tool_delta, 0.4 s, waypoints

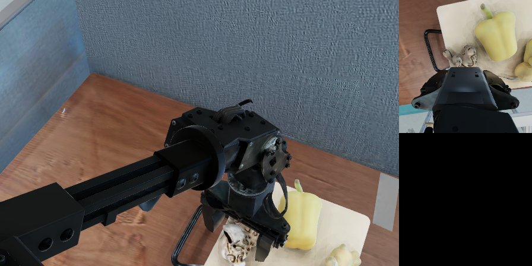R 43 501 295, -2 100 -1, 81 1 -58, 56. Camera 633, 0 75 66, 100 0 0

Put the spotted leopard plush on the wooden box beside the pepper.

R489453437500501498499
